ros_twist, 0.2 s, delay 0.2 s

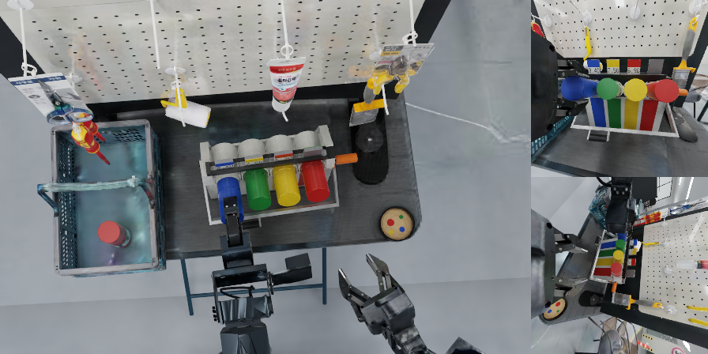R 419 -168 207, 83 42 -36, 45 -89 -1, 52. L 538 61 209, 91 10 -41, -41 -6 -91, 44. Camera 280 4 1603, 22 -1 -97, -4 -100 0

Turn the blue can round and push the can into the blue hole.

right_twist: {linear: {x: 0.105, y: 0.051, z: 0.056}, angular: {x: -0.03, y: 0.11, z: -0.24}}
right_gripper: {position: 0.052}
left_twist: {linear: {x: 0.028, y: 0.005, z: -0.014}, angular: {x: 0.00, y: 0.00, z: 0.00}}
left_gripper: {position: 0.000}
